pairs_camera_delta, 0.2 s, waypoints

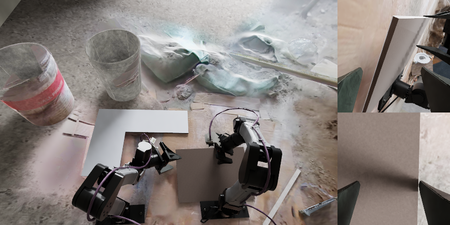R 241 208 941, -58 53 62, -2 -77 64, 87. L 26 239 921, 78 -7 62, 41 -69 -60, 86. Camera 950, 1 -56 -83

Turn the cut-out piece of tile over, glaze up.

R: position x=-2 y=+23 z=-23 rotation rx=-5.7 ry=+1.6 rz=+1.1 | L: position x=+4 y=-9 z=-1 rotation rx=+1.2 ry=-0.4 rz=-0.5 grip=+1
